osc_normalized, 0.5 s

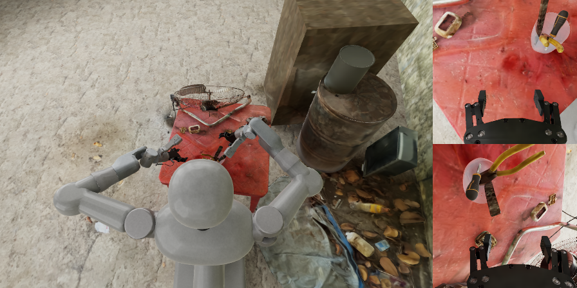R 512 -80 222, 22 50 -84, 33 77 55, 69. L 436 175 177, 47 -47 -74, -71 -71 0, 69. Camera -140 -50 1324, 49 2 -87, 3 -100 0

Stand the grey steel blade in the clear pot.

done
